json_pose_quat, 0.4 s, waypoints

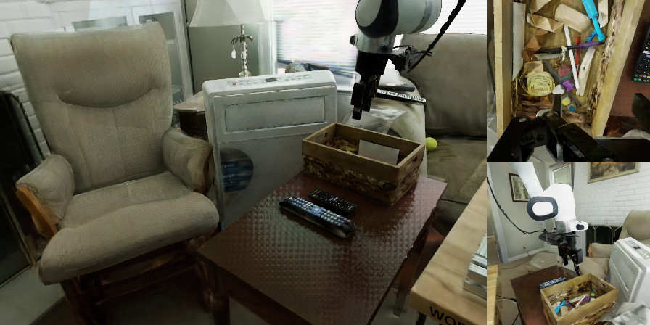R 444 -142 221, 7 2 -100, -17 99 1, 70. Camera 38 683 541, 65 -60 -46, -70 -72 -6
{"arm": {"position": [0.444, -0.142, 0.221], "rotation": [0.037, -0.083, 0.996, 0.006], "gripper": 0.070}}

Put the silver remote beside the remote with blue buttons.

{"arm": {"position": [0.487, -0.310, 0.220], "rotation": [0.077, -0.128, 0.989, 0.008]}}
